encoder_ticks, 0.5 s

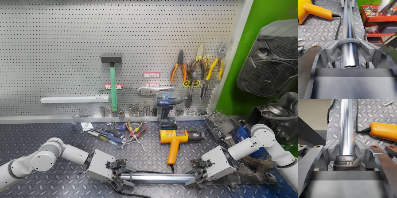R joints 115 -64 -95 -105 71 94 -44, 426 -175 33, 1 63 -78, 100 0 1, 37. L joints 65 73 -52 -110 -56 63 26, 426 74 36, -1 -77 -64, -100 1 0, 50. Torso joints 0. Base. Camera 103 -1 681, 83 0 -56, -1 -100 0
3352,1319,962,849,2851,3117,1545,37,2790,2874,1461,795,1410,2760,2339,50,0,0,0,2048

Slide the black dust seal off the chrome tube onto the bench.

3352,1319,962,849,2851,3117,1546,20,2813,2837,1438,780,1377,2754,2368,36,0,0,0,2048
